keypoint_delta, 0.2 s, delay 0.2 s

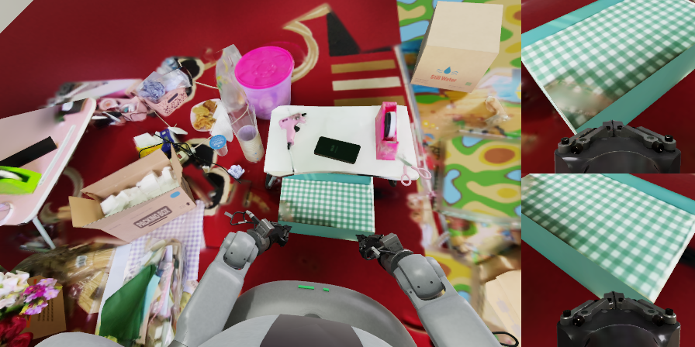R 174 932 251, -26 79 55, 89 -2 46, 0. L -52 934 295, 44 79 43, 67 3 -74, 0. Camera 1013, -15 86 49, 99 17 0

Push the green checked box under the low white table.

R494517549516485528518486522 L524514545494484532490484528
